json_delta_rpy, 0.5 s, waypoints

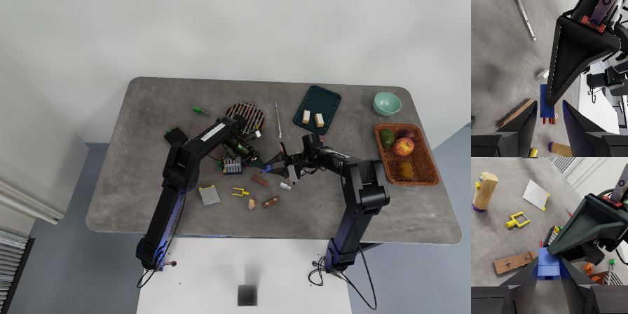R 333 -89 83, -3 90 -44, 70 33 63, 24. L 334 -68 88, -41 -75 -53, -61 -21 76, 28. Camera -126 47 979, 49 -1 -87, 1 -100 2

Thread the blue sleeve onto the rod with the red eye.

{"right": {"position": {"x": 9.6, "y": -21.0, "z": 9.2}, "rotation": {"roll": -2.8, "pitch": 3.5, "yaw": -6.3}, "grip": 0.00}, "left": {"position": {"x": 9.3, "y": 17.2, "z": 9.8}, "rotation": {"roll": 0.4, "pitch": -0.4, "yaw": -0.1}, "grip": 0.34}}
